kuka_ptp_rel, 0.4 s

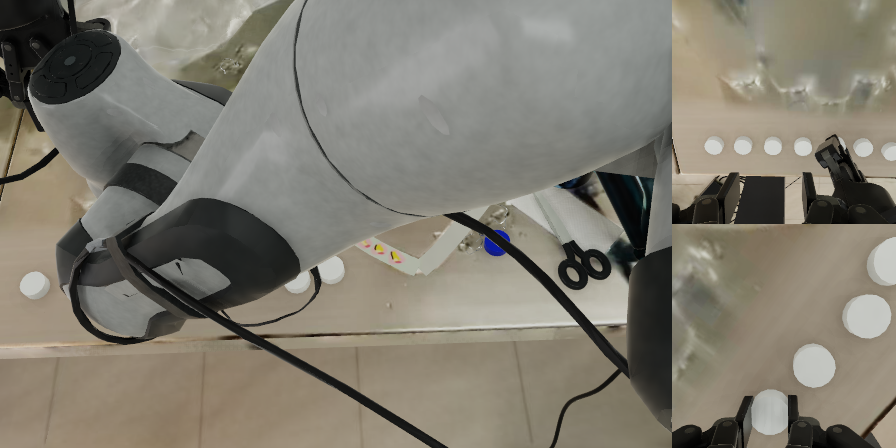R joints 72 39 -10 -100 9 139 112, 303 209 17, 1 -1 -100, -81 -58 -1, 29. L joints 20 -11 -29 -137 -7 112 -4, 391 304 199, -26 0 -97, -2 -100 0, 50. Camera -17 8 700, 47 7 -88, -3 -99 -10

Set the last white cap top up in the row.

R: PTP_REL {A1 0.08, A2 -0.04, A3 -0.12, A4 -0.07, A5 0.09, A6 0.01, A7 -0.08}
R: GRIP(0.0)
L: PTP_REL {A1 -0.09, A2 0.02, A3 0.07, A4 0.08, A5 0.03, A6 -0.05, A7 -0.06}
L: GRIP(50.2)
